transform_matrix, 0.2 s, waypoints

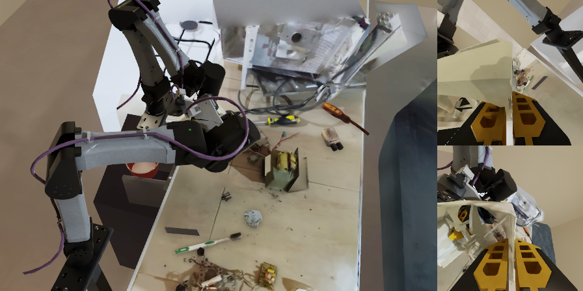R 303 33 310, -10 94 -34, 73 30 61, 5. L 219 37 207, 4 -99 -10, -63 5 -77, 5. Camera 452 -639 1040, -15 62 -77, 97 25 1
right matrix: -0.674 0.732 -0.097 0.303 0.188 0.297 0.936 0.033 0.714 0.613 -0.338 0.310; gripper: 0.005
left matrix: -0.775 -0.630 0.042 0.219 -0.092 0.048 -0.995 0.037 0.625 -0.775 -0.095 0.207; gripper: 0.005

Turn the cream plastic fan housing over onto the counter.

right matrix: -0.679 0.728 -0.096 0.304 0.186 0.296 0.937 0.033 0.710 0.618 -0.337 0.310; gripper: 0.000
left matrix: -0.776 -0.629 0.042 0.219 -0.092 0.048 -0.995 0.037 0.624 -0.776 -0.095 0.207; gripper: 0.032
